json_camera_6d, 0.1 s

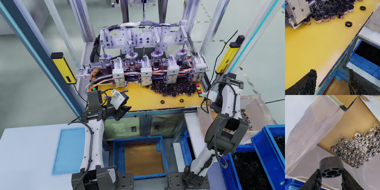R 420 85 879, 22 53 82, 71 -66 24, 25. L -79 53 802, 67 -16 73, 64 63 -45, 39. Camera 1015, 0 -57 -82
{"right": {"position": [0.420, 0.085, 0.879], "rotation": [-0.673, -0.523, 0.523, 0.706, -0.664, 0.245], "gripper": 0.025}, "left": {"position": [-0.079, 0.053, 0.802], "rotation": [0.388, -0.763, -0.517, 0.638, 0.627, -0.447], "gripper": 0.039}}

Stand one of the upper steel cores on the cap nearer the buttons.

{"right": {"position": [0.358, 0.041, 0.862], "rotation": [-0.898, -0.103, 0.428, 0.267, -0.900, 0.344], "gripper": 0.018}, "left": {"position": [-0.069, 0.055, 0.784], "rotation": [0.377, -0.736, -0.562, 0.597, 0.657, -0.460], "gripper": 0.039}}
